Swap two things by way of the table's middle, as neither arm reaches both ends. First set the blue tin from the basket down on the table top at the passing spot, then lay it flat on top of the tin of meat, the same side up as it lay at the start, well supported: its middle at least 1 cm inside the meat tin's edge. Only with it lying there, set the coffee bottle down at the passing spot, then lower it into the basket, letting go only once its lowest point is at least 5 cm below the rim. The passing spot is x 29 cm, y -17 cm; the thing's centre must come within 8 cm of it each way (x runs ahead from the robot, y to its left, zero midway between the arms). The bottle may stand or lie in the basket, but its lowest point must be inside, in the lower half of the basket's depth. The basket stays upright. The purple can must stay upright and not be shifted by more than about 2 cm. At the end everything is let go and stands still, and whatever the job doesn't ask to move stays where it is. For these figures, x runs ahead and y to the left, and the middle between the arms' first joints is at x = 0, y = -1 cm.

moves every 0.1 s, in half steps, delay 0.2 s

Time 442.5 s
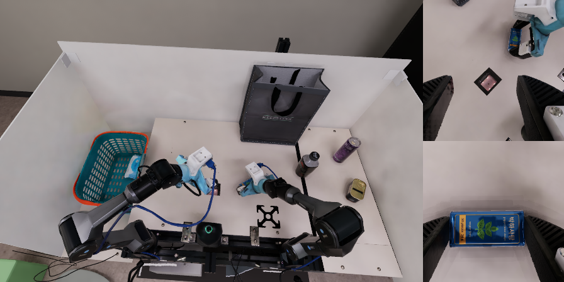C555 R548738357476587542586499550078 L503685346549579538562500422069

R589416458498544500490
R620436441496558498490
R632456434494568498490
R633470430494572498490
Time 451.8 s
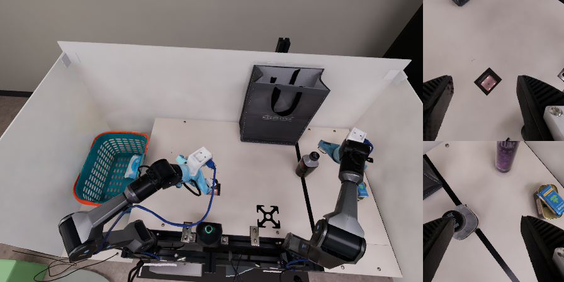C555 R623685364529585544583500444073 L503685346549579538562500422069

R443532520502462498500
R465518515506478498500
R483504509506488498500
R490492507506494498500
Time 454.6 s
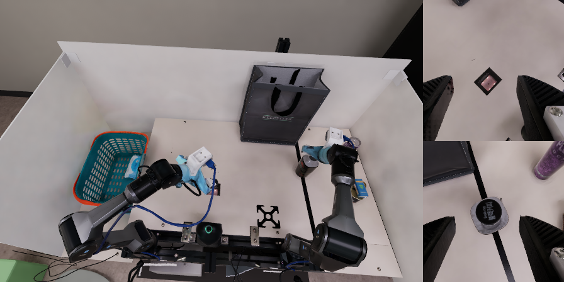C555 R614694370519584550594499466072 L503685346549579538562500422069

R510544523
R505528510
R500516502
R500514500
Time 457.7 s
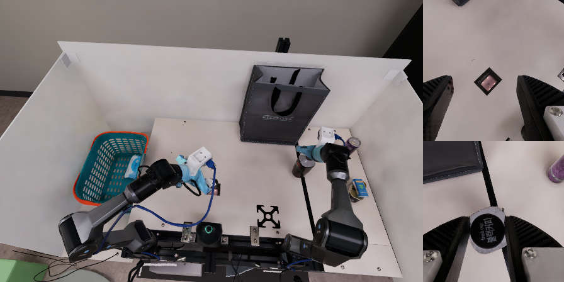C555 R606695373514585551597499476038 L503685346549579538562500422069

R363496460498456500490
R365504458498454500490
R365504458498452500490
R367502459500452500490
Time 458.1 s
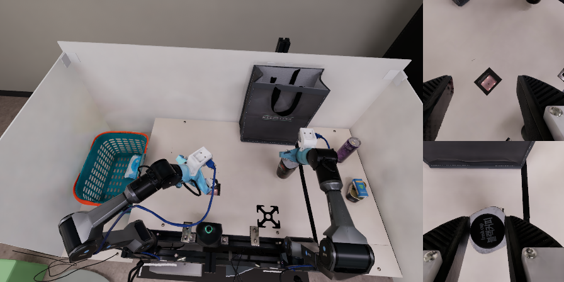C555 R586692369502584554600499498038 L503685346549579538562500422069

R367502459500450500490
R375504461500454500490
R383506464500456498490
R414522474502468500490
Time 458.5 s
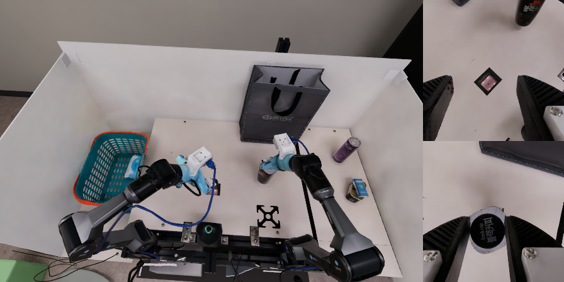C555 R563693362485584552596499528038 L503685346549579538562500422069

R441540486502478500490
R472548498500490500490
R486546503
R494528504
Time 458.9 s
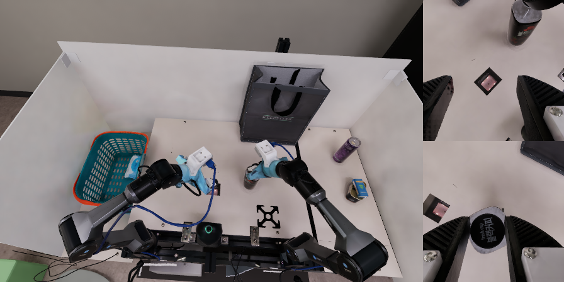C555 R548698357476584548589499546038 L503685346549579538562500422069

R496512504
R498504502
R498506502
R498506502
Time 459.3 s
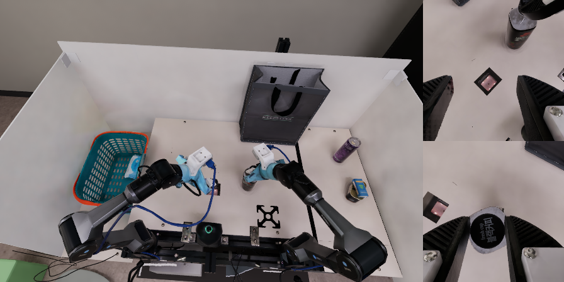C555 R548701357475584549589499546038 L503685346549579538562500422069

R500504502
R500504502
R500504502
R500504500
R500506500
R500506502
R500504502
R500504502
R500504500500500500533
R500506500500502500533
R500506500500502500527
R500504502500500500508
hold
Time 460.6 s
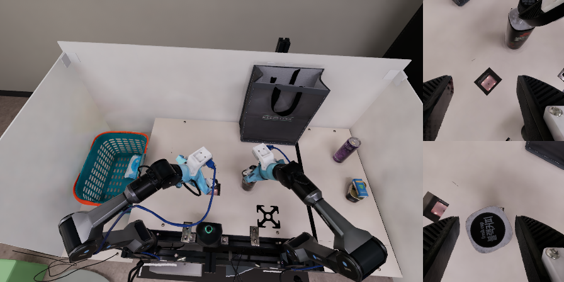C555 R548701357475584549588499547065 L503685346549579538562500422069

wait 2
R503486492
R509470483498500498500
R530444472500506500500 L520502505498504502500
R549422462504512502500 L541504507498508502500
R590424466510528505500 L573510513496512504500
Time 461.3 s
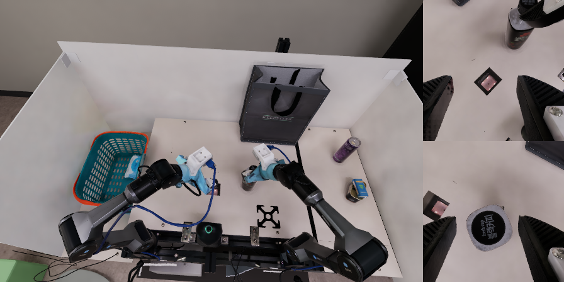C555 R548699356475584548589499546069 L503685346549579538562500422069

R622434471514542505500 L599518517494516506500
R643442476518554505500 L630520521494518506500
R648452473518560505500 L648518524494520506500
R637462474516558503500 L646518520494518506500
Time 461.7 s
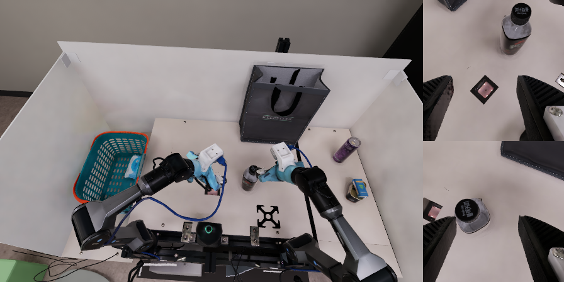C555 R562687352481579558595499532069 L514686349548581534558500419069

R621468477514552501500 L634518517494514506500
R591476479510542501500 L603520507492512507500
R569484483508532499500 L578518502492508507500
R537492487504518500500 L544516497494506504500
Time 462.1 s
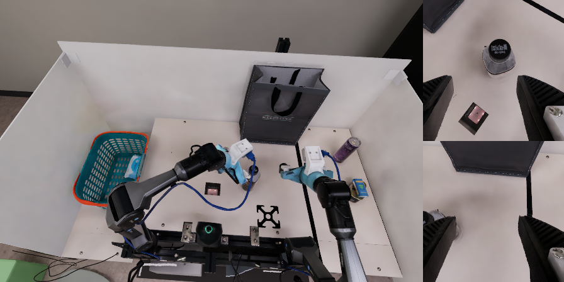C555 R584679350500571570600499501069 L537688354548583529551501414069

R520498493500510500500 L524512492496504502500
R510500495 L511512489
R508500495 L509510489
R506498496 L509510487
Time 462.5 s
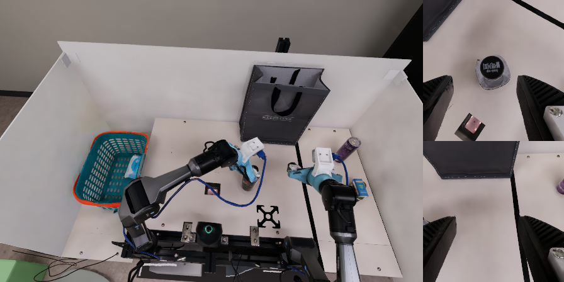C555 R590678349507570571600499492069 L543689356547584527549501413069

R506498496 L507510489
R506498496 L507510489
R506498494 L507510489
R504498494 L507510489
R504498496 L507510489
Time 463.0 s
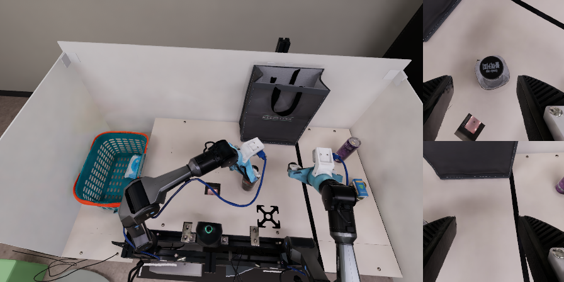C555 R590678349507570571600499491069 L544689356547584527549501413069

R504500496 L507510489
R504498496 L504506494
R504498496 L502504496
R504498496
R504498494
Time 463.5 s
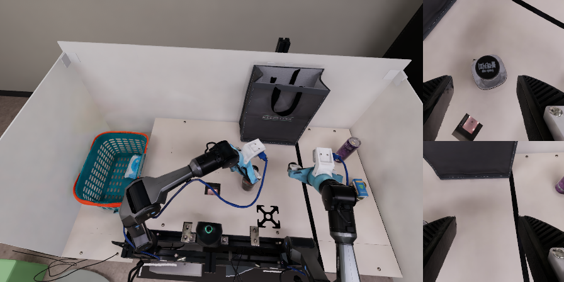C555 R590678349507570571600499491069 L544690354547584526548500413069

R504498494 L508520503
R502500496 L519536509
R502500496 L527552516
R502500496 L531562520
R502500496 L531560520
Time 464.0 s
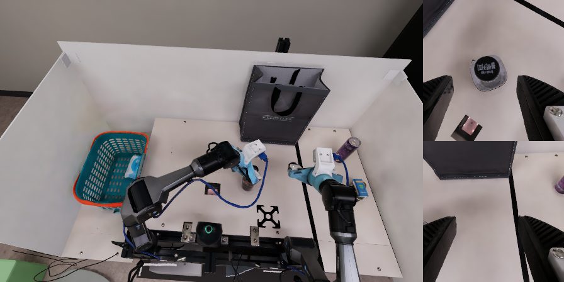C555 R590678349508570571600499490069 L546694355547585526548500412069

R502500496 L529556520
R502500496 L519536515
R502500496 L509518511
R502500496 L503506508
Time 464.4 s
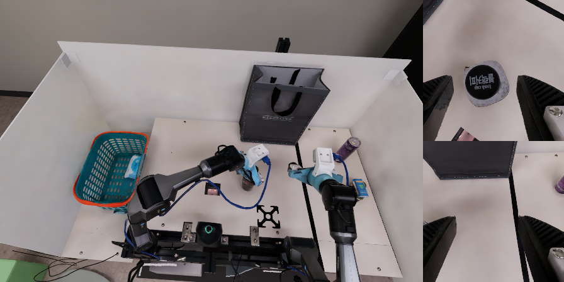C555 R590678349508570571600499490069 L550702357546585525548500412069

L500502506
L500502506500498498460
L500502506500498498460
L498502506500498498460
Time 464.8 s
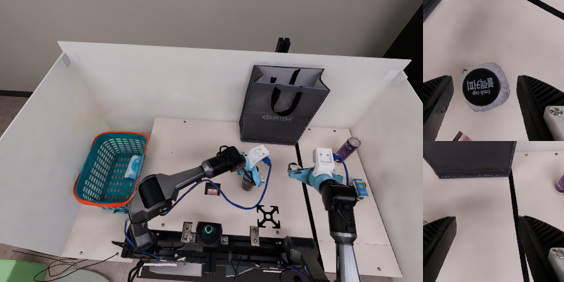C555 R590678348508570571599499490069 L551704358546585525548500412056

L498502506500498500463
L498502506500498500464
L498502506500498498464
L498502506
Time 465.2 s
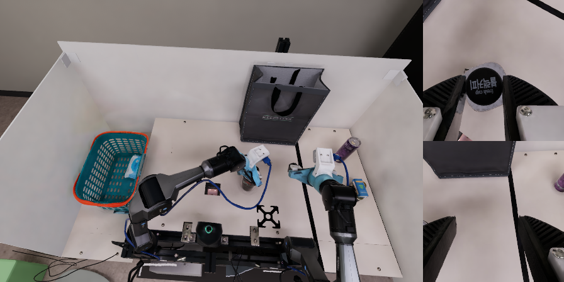C555 R591678348508570571599499490069 L551704358546585525548500412038

L498502506
L498502506
L498502506
L500502506
L500502504
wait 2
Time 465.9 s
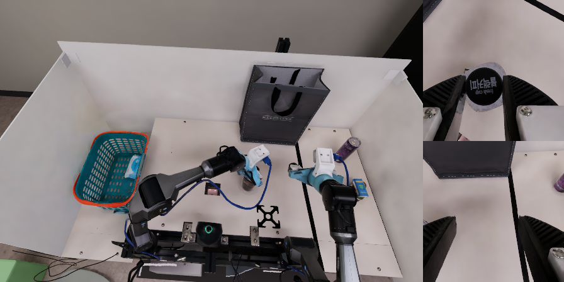C555 R591678348508570571599499490069 L551704358547585525548499412038

L496478502
L494456502
L464432507502496500490
L435416511502494500490
L387428516502488500490
L355440520502484500490
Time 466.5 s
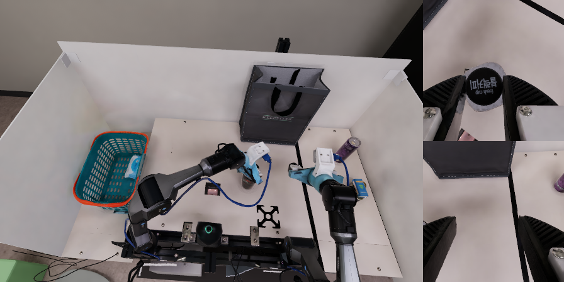C555 R591678348508570571599499490069 L549699359546585525549499413038

L337456522500480502490
L333468522498478502490
L335472520500476502490
L335470518502474500490
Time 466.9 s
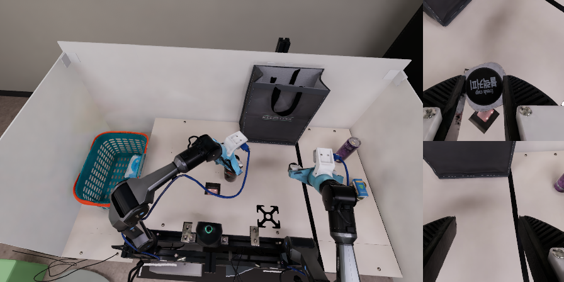C555 R591678348508570571599499490069 L526690363544585531558500418038

L335470518504470498490
L335470518504466498490
L337470516506462498490
L337470514508460497490
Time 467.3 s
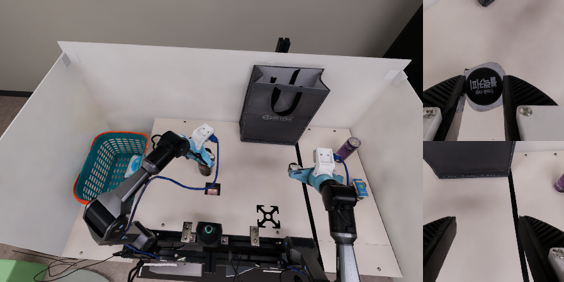C555 R591678348508570571599499490069 L498685368538584539571500430038

L336472510510456497490
L338474506512456497490
L337478498510454499490
L339480493510454501490
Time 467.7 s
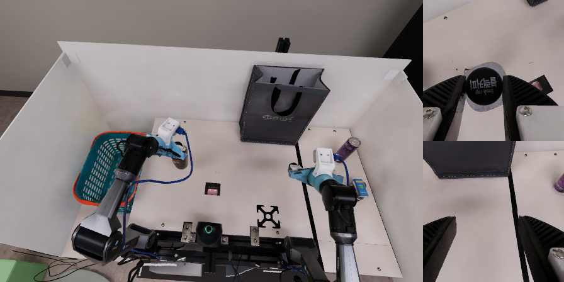C555 R591678348508570571599499490069 L470681372528581552587501451038

L339482485508454503490
L340484479506454506490
L344486471504454506490
L345488465502454506490
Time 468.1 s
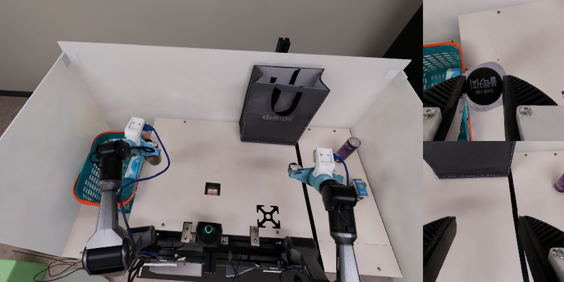C555 R591678348508570571599499490069 L441678372511578562598504478038

L345490459503454508490
L347492457501456508490
L349506459494462504490
L349520461490466501490
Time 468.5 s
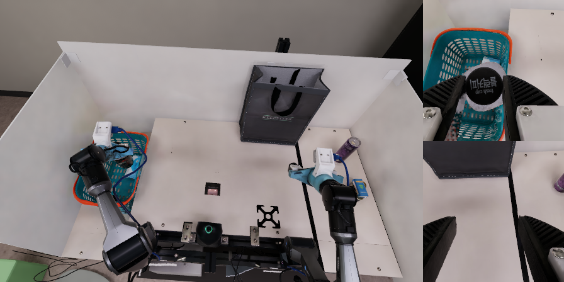C555 R591678348508570571599499490069 L413677367490577563599507507038

L384568470483480491490
L418608478477490482490
L463640491483502483490
L490656499493508488490
